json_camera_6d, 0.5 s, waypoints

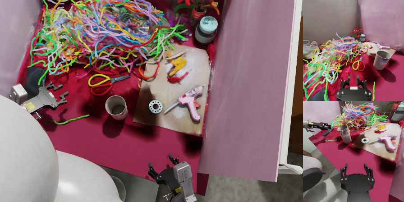R 34 210 846, -42 -57 71, 91 -30 29, 69. L -318 -34 884, 66 -47 59, 64 76 -11, 26. Camera 934, 0 -26 -97
{"right": {"position": [0.034, 0.210, 0.846], "rotation": [-0.049, -0.766, -0.640, 0.907, -0.303, 0.294], "gripper": 0.069}, "left": {"position": [-0.318, -0.034, 0.884], "rotation": [0.396, -0.448, -0.802, 0.643, 0.759, -0.106], "gripper": 0.026}}

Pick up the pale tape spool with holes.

{"right": {"position": [-0.017, 0.129, 0.872], "rotation": [-0.002, -0.786, -0.618, 0.917, -0.248, 0.313], "gripper": 0.069}, "left": {"position": [-0.338, 0.018, 0.897], "rotation": [0.494, -0.467, -0.733, 0.542, 0.825, -0.160], "gripper": 0.025}}
